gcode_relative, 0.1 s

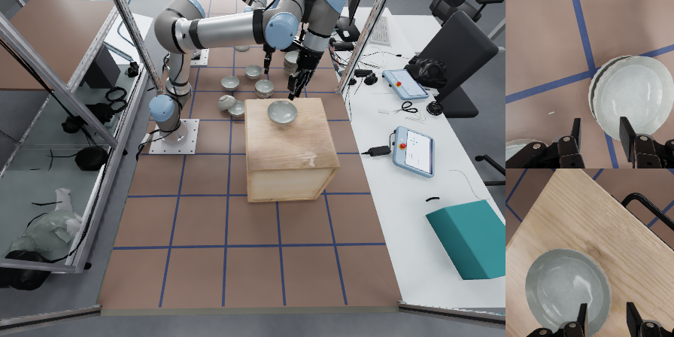R 590 -495 420, -20 -21 -96, 67 68 -29, 39. L 530 36 128, -7 -26 -96, -23 -94 27, 39. Camera 415 -1128 997, 2 48 -88, 100 -1 2

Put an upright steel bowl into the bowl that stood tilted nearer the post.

T1 G91 G1 X0.0 Y0.0 Z0.0 A0.0 B0.0 C0.0 S39.6
T2 G91 G1 X-0.3 Y-0.4 Z-1.0 A0.1 B-0.1 C0.0 S39.8
